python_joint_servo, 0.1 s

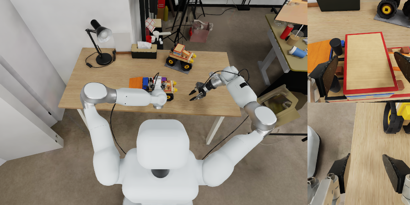R joints 38 38 -78 64 52 -2 -80, 552 -218 147, -3 64 -77, 100 5 0, 48. L joints -49 -71 88 -102 -139 -13 -65, 648 16 191, 82 2 -57, 3 -100 1, 76. Camera -171 20 1177, 55 2 -84, 2 -100 -1
right.servo_j([0.668, 0.666, -1.367, 1.111, 0.907, -0.031, -1.400])
right.gripper.move(0.048)
left.servo_j([-0.863, -1.244, 1.537, -1.773, -2.419, -0.223, -1.127])
left.gripper.move(0.076)

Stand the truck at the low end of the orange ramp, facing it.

left.servo_j([-0.851, -1.270, 1.534, -1.735, -2.439, -0.211, -1.138])
left.gripper.move(0.040)
